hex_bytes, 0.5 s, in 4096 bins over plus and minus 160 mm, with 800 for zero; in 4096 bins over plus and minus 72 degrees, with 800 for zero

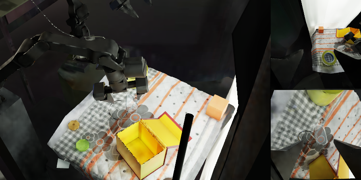R -35 860 703, 20 98 9, 98 -20 4, 86. L 26 670 972, 62 65 -44, -58 0 -82, 86. Camera 942, 0 75 66, 100 0 0

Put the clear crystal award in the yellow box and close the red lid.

7E87D28B782D80C808000800800800800800800000
